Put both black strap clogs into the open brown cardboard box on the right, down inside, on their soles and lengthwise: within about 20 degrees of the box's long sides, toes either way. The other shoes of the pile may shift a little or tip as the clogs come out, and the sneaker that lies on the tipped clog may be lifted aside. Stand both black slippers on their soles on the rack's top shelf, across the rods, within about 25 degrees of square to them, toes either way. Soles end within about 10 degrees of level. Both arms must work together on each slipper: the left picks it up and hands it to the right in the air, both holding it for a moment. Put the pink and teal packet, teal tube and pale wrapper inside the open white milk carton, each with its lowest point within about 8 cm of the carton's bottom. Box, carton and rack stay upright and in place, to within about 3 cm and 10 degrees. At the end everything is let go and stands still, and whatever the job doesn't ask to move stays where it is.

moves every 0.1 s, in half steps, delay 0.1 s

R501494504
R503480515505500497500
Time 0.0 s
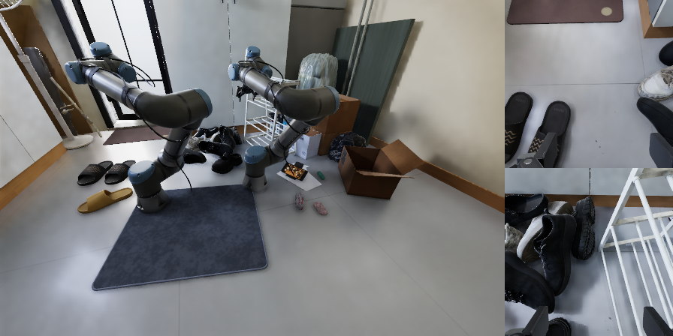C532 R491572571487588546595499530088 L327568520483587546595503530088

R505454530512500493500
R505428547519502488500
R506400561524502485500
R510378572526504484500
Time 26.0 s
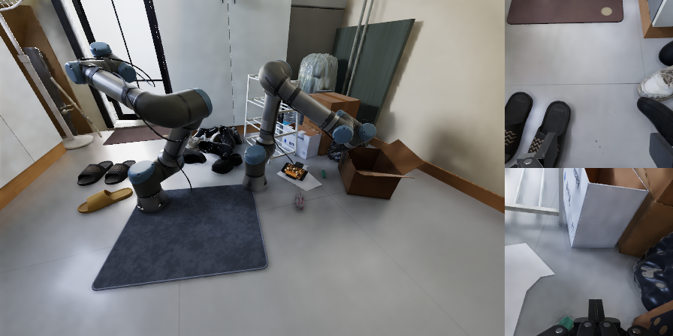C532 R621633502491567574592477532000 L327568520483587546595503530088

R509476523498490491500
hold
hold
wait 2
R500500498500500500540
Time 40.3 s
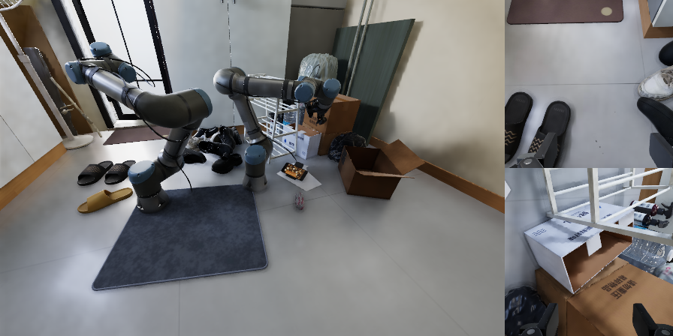C532 R599589527509567573478429567072 L327568520483587546595503530088

R555612266497566565500
R527620245499572572500
R493626235504574577500
R456628235508576578500
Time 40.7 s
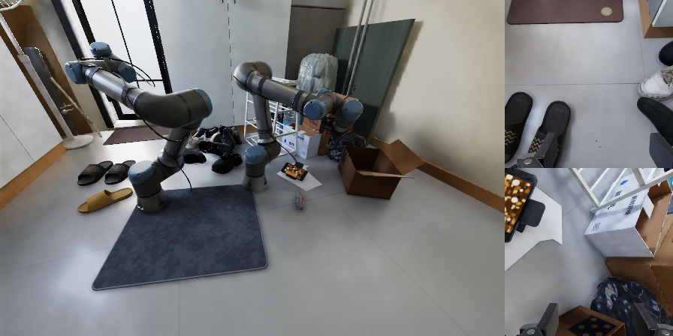C532 R608609485509573568537434566072 L327568520483587546595503530088

R420626247515574575500
R389620268517572574500
R366612295521566569500
R353600330522560563500
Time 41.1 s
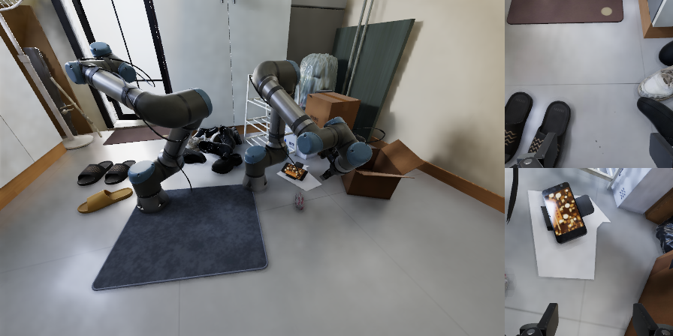C532 R593632440507570571586460531072 L327568520483587546595503530088

R353588364524552555500
R362574397524546547500
R380560424522536538500
R407544451516528526500
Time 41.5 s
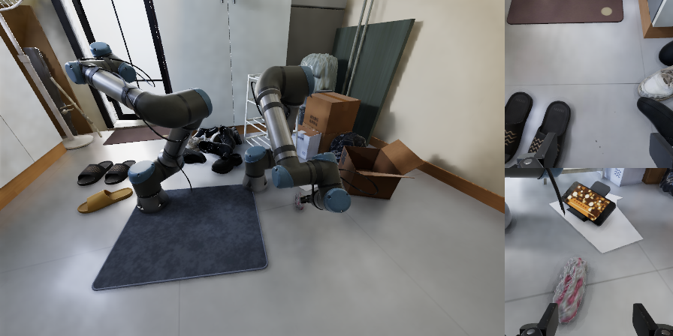C532 R567648416508562578600490497072 L327568520483587546595503530088

R443526472510516517500
R474512490504508507500
R494504499
hold
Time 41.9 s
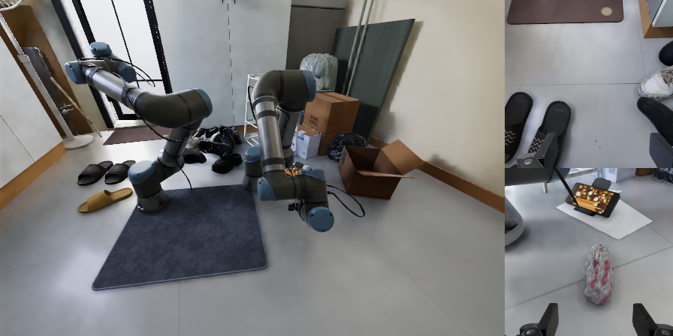C532 R558652411510558581599501487072 L327568520483587546595503530088

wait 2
R506524520
R517572566500502500500
R528610609500504500500
R524598608
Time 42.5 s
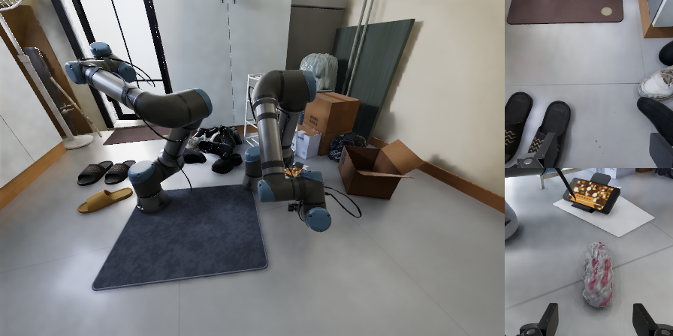C532 R559660418511558581599501486072 L327568520483587546595503530088

R512550560
R504512517
hold
hold
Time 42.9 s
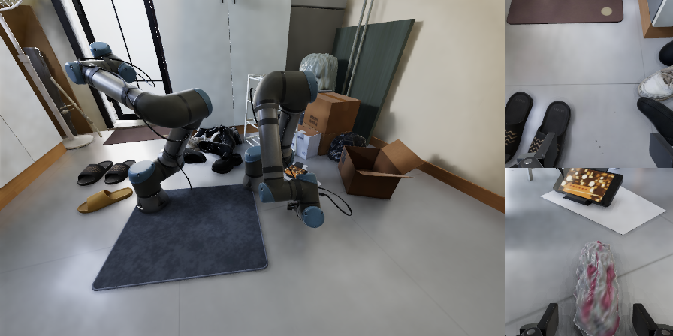C532 R561669428512558581599501485072 L327568520483587546595503530088

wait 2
R500500500500500500460
R500500500500500500460
R500500500500500500460
R500500500500500500460
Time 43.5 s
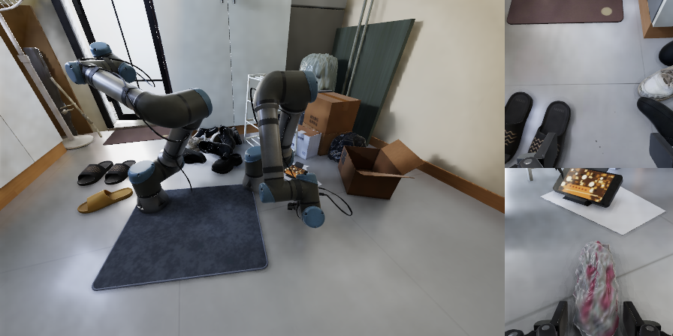C532 R562669428512558581599501485048 L327568520483587546595503530088

R500500500500500500460
R500500500500500500463
R500500500500500500463
R500500500500500500463
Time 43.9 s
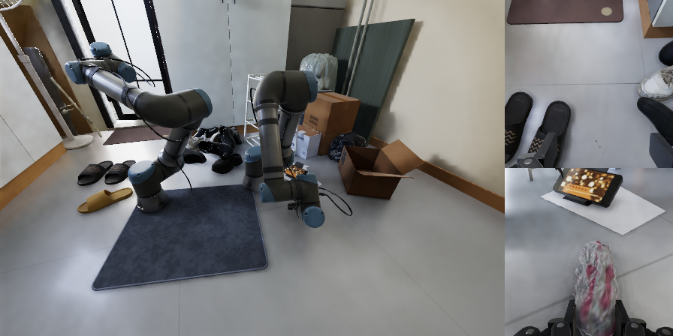C532 R562669428512558581599501485037 L327568520483587546595503530088

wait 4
R498476491
R496450481
R499412471
R501394469496498501490
R524398493485486505490
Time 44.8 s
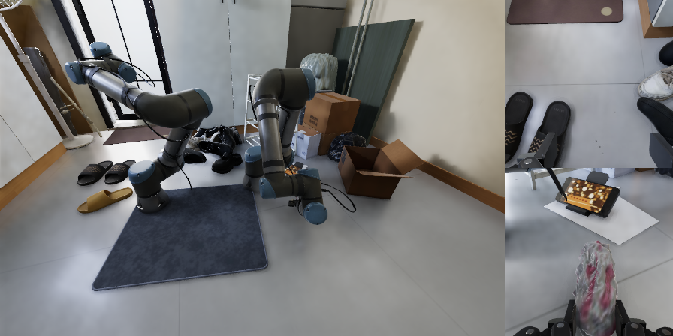C532 R561659425512558581599501485037 L327568520483587546595503530088

R545414519475476509490
R559428545469470509490
R558428549470472507490
R556428560469472503490
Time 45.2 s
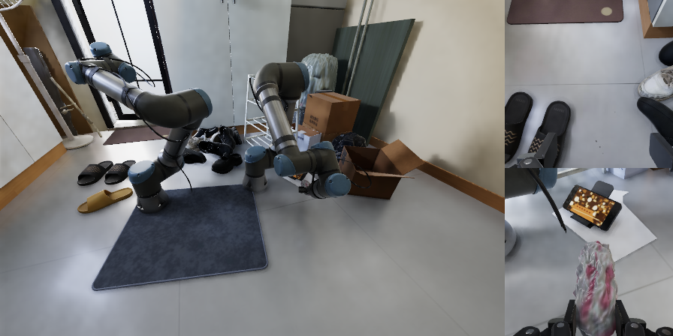C532 R569643429498569572600504499037 L327568520483587546595503530088

R555426564467472500490
R550424574466472498490
R548422577466472498490
R540422583466474494490
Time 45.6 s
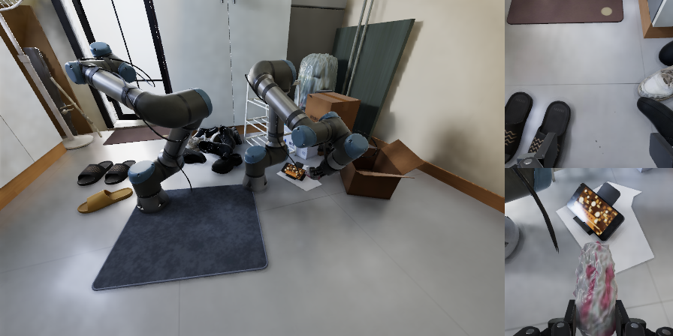C532 R579630441486582555599506515037 L327568520483587546595503530088

R535422588469474491490
R525424592470476487490
R521424593470476487490
R510424595473478485490
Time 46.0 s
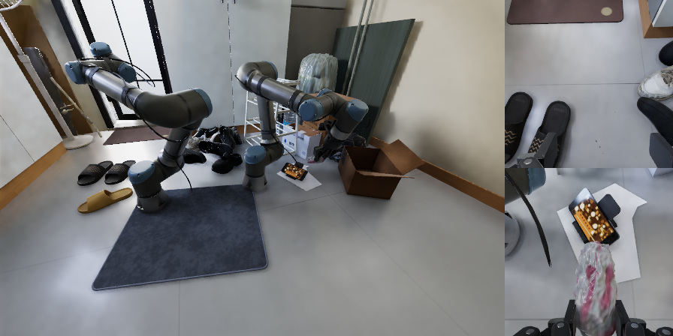C532 R585616457484592535595505530037 L327568520483587546595503530088

R506424594475478484490
R498438578481484483490
R496454561487488487490
R495476530494494492490
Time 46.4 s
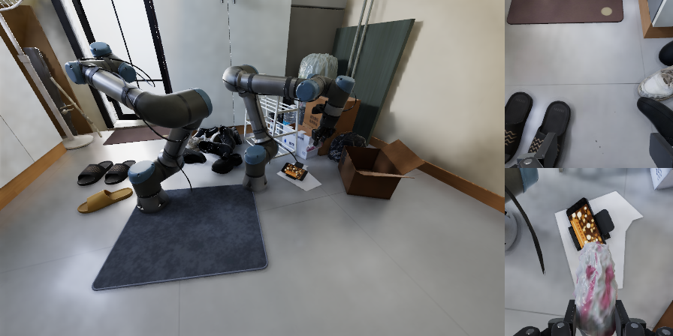C532 R586603473490597520591501541037 L327568520483587546595503530088

R497492512
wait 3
R507500506500496500490
R525498526503482495490
R549498563509460490490
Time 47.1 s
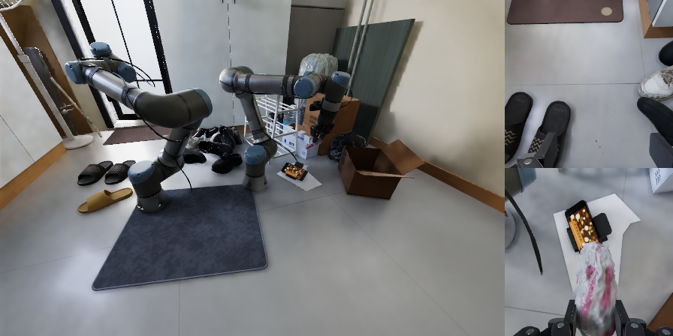C532 R586601476492598518590499544037 L327568520483587546595503530088

R571496601515438481490
R584498641520422478490
R586496677524410475490
R576498709527400473490
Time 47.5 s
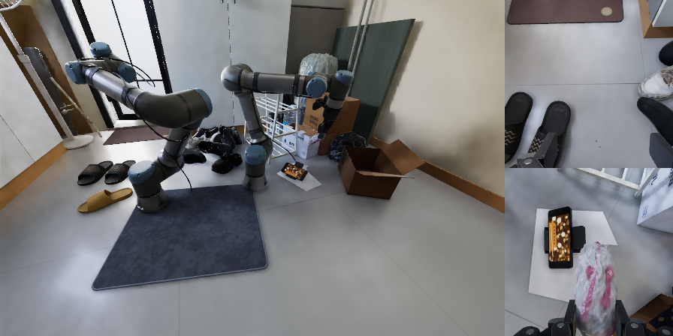C532 R599601496494597525565485574037 L327568520483587546595503530088

R557498736530396470490
R531502750532394471490
R505502758534398471490
R478504748533402473490
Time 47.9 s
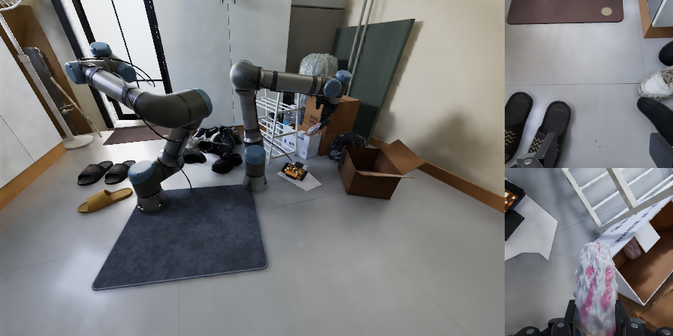C532 R608601538491592538503462592037 L327568520483587546595503530088

R459504727530414476490
R448504691525428481490
R450502649520446486490
R466502593514466491490
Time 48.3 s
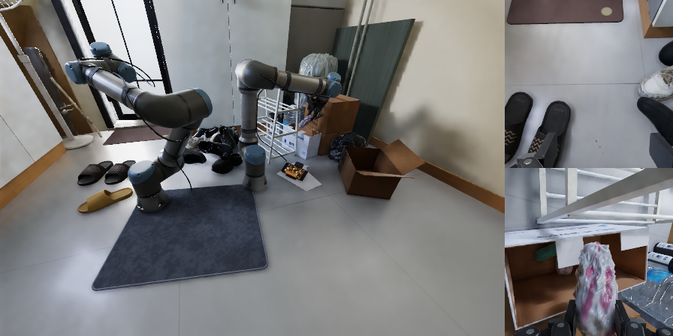C532 R601601577481586547453450572037 L327568520483587546595503530088

R484500541507484496490
R496500509
hold
hold
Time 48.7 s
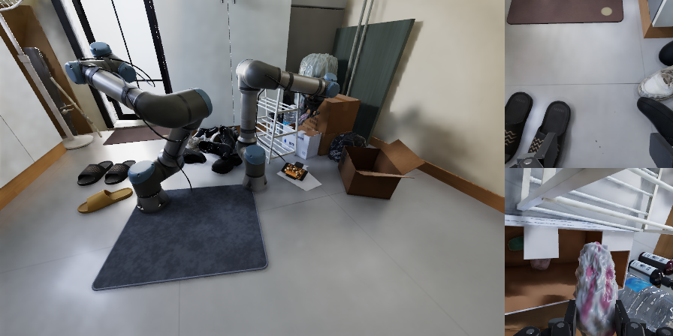C532 R598602585478584549444448564037 L327568520483587546595503530088

hold
R503526507500500502490
R509590523499500506490
R511670540497502512490
R499718547494502515490
R483712539494502515490
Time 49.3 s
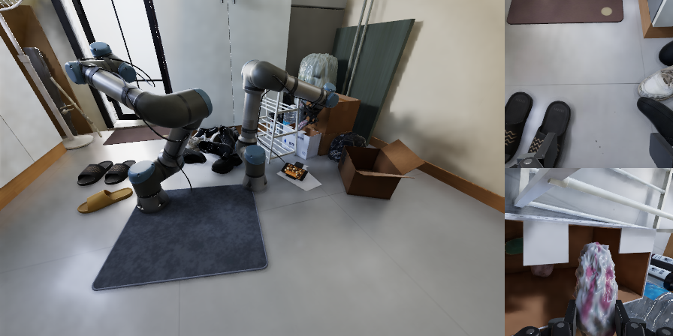C532 R600621590475584548446446565037 L327568520483587546595503530088

R478652524495502511490
R486574509
R495518503
hold
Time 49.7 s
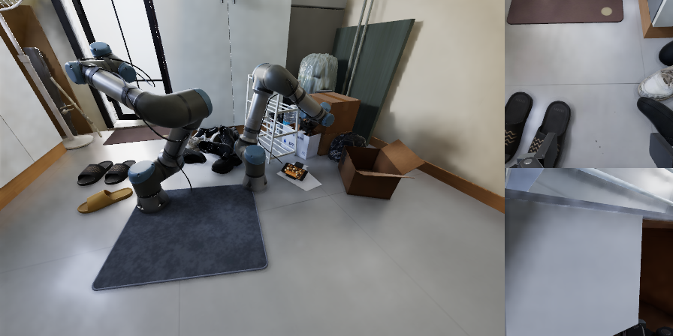C532 R597645594470584546450445567037 L327568520483587546595503530088

hold
hold
R498502500500500500514 L500500500500500500460
R500502500500500500511 L500500500500500500460
R500502500500500500511 L500500500500500500460
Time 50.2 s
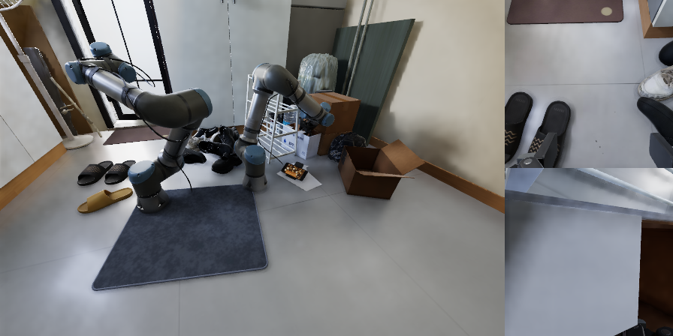C532 R597645594470583546450445567037 L327568520483587546595503530088

R500500500500500500507 L500500500500500500465
L500500500500500500479
L500500500500500500491
hold
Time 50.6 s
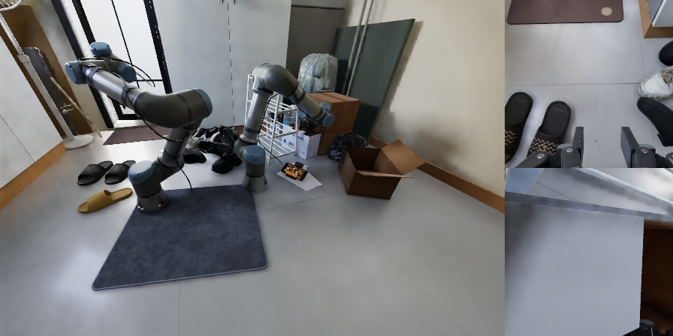C532 R597645594470583546450445567048 L327568520483587546595503530039

hold
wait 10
R503472497
R504446491
R507404481
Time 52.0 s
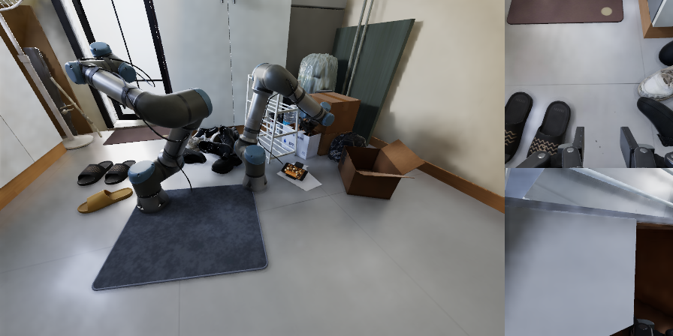C532 R597644593470583546450445567048 L327568520483587546595503530038

R506386473
R505368468500500498505
R505370470499500498505
R499368477497502497505
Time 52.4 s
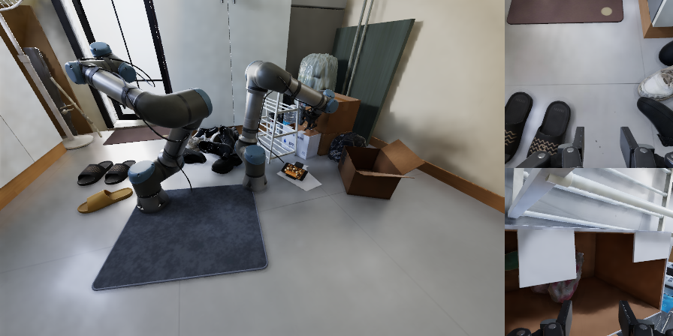C532 R597622589470583546450445567050 L327568520483587546595503530038

R496368483495504497500
R491368496489508493500
R490368506486510490500
R489372528482514488500
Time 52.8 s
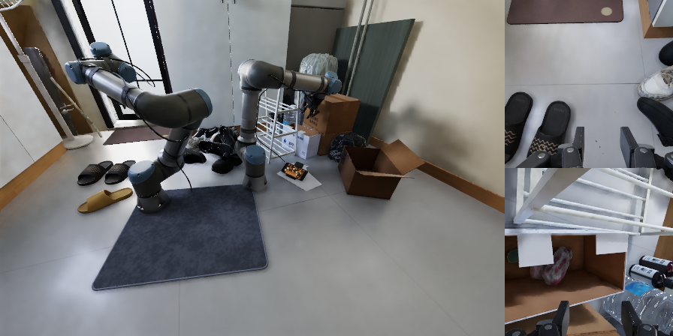C532 R597601586473585544451448570053 L327568520483587546595503530038

R491376539483518486500
R492386562484524480500
R494394570487526478500
R495414573491526479500
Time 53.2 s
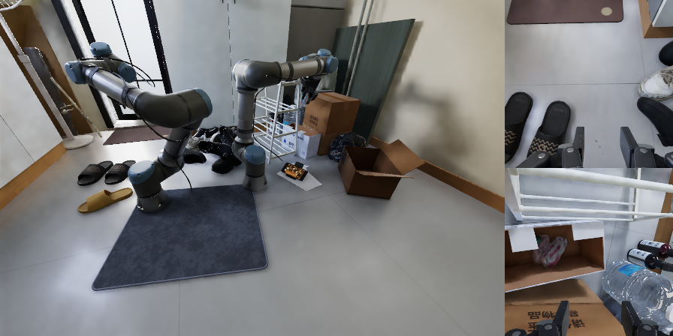C532 R594575595489592536456462581053 L327568520483587546595503530038

R497430565494522482500
R499466539498512489500
R502486517499504496500
R502504500
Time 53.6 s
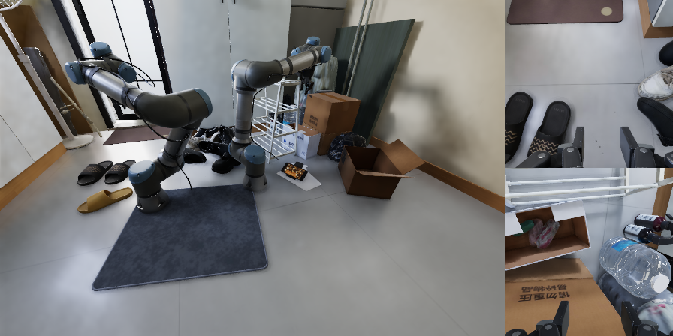C532 R594564605502594534462469587053 L327568520483587546595503530038

R502504499
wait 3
L500502500
L498506501498506501500
L493512503493514503500
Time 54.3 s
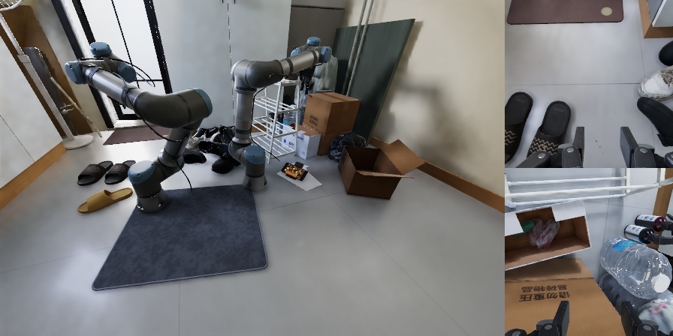C532 R594564605502594534462469587053 L326569520483587546596503529038

L489518502491524504500
L487522503488532505500
L485526503486538507500
L483530504484544506500
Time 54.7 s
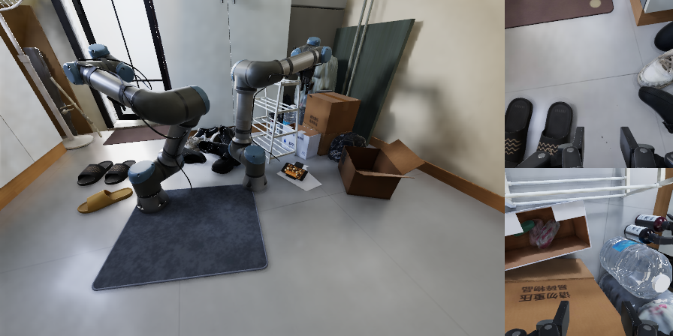C532 R594564605502594534462469587053 L325571521487589543598506517038

L481534504484548506500
L481536504485552505500
L479540503485554505500
L479540501485558505500
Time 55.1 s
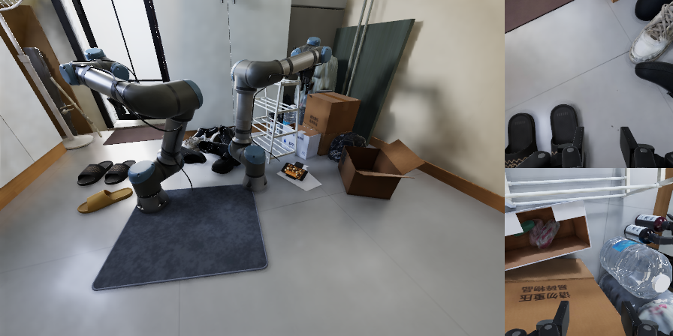C532 R594564605502594534462469587053 L321578521496593536598510483038

L479542501487560503500
L482542500487560501500
L484542500490558500500
L484540500492556500500
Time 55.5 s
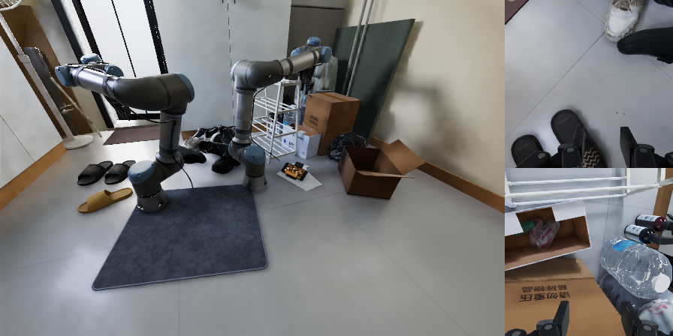C532 R594564605502594534462469587053 L318586522507596527584509447038

L485536501494556499500
L488534499494552499500
L490530500497546497500
L492528500499538498500
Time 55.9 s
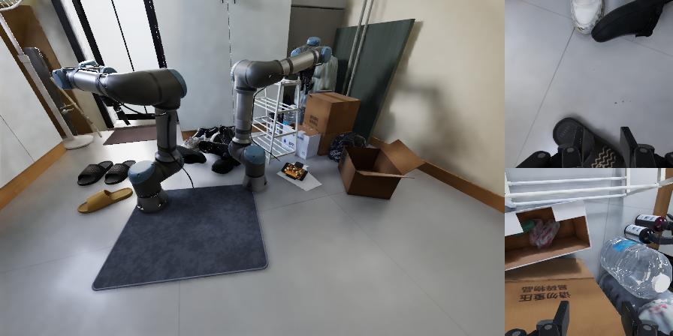C532 R594564605502594534462469587053 L315593521516597519562506422038

L492522500499532498500
L494516499499524498500
L496508499498514500500
L498504500500506500500
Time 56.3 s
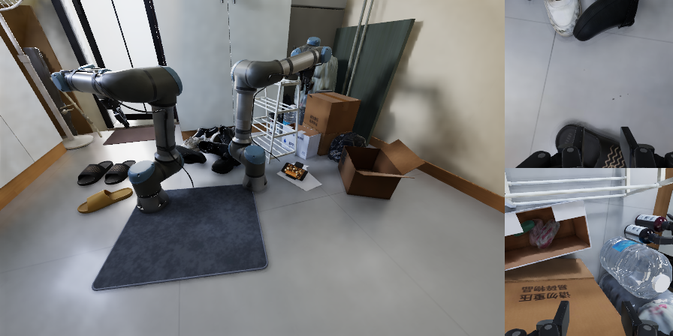C532 R594564605502594534462469587053 L314597521521597515546504411038

hold
hold
hold
hold
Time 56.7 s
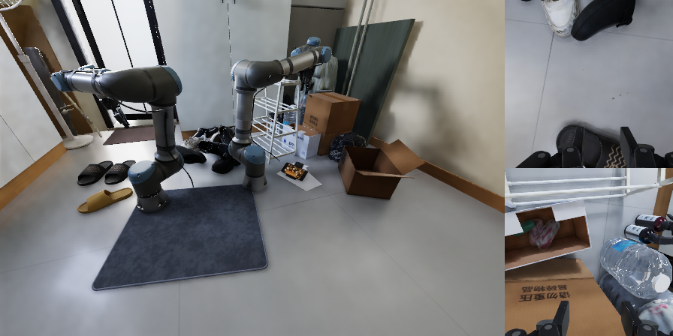C532 R594564605502594534462469587053 L314597521521597515545504411038

L500502500500502500500
L496508499498508500500
L492516500496518499500
L486524499492528498500
L482528498490536498500
L478536497488544497500
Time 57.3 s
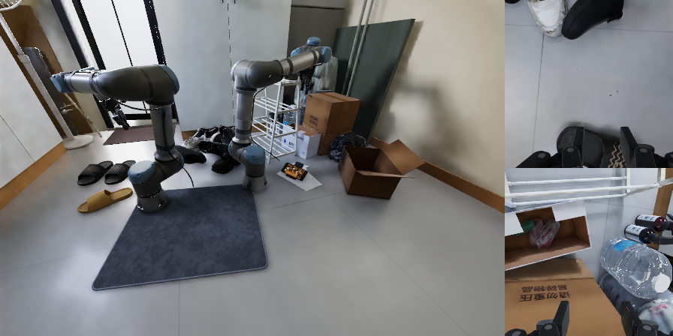C532 R594564605502594534462469587053 L312600521523597509533501406038

L476542496487552495500
L474548498487560493500
L472552497486564489500
L469558499487568487500
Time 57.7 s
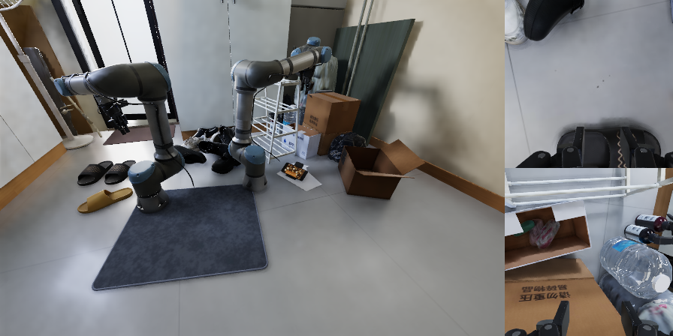C532 R594564605502594534462469587053 L308608520527596493501493400038

L469562499486570482500
L469564499486574480500
L469564501487574476500
L469564501488574474500
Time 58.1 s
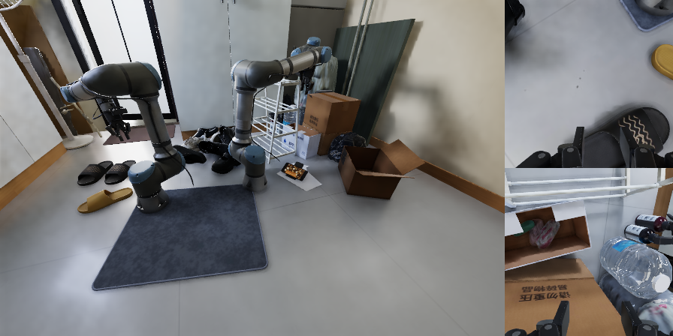C532 R594564605502594534462469587053 L302620520530591472456487411038

L471564501486572472500
L473564502487570470500
L474562504489566469500
L476560505489560469500
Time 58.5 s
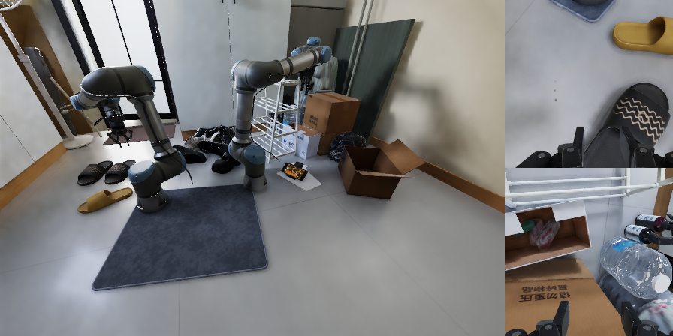C532 R594564605502594534462469587053 L298630520528584454423491436038

L478554505490554471500
L480548506490548473500
L483542504492542473500
L487536503493534478500
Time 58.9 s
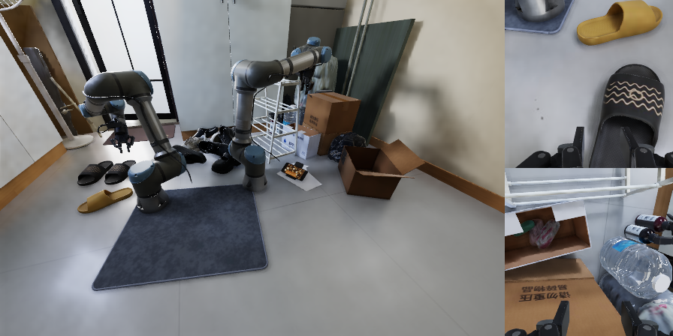C532 R594564605502594534462469587053 L293642521524574438405506470038

L491526504495524485500
L495514503498514491500
L497506503499508496500
hold
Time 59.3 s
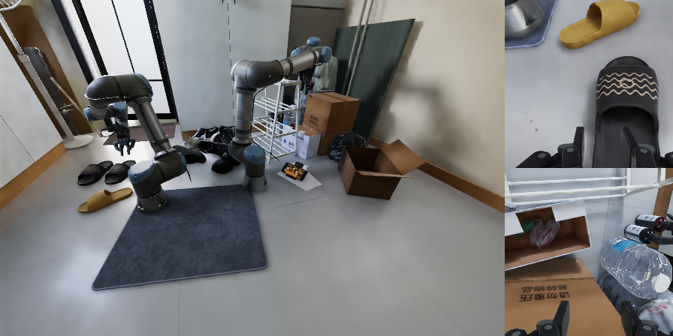C532 R594564605502594534462469587053 L292646521522571433402515484038

hold
hold
hold
R492498506501500496500
R475490519499496487500
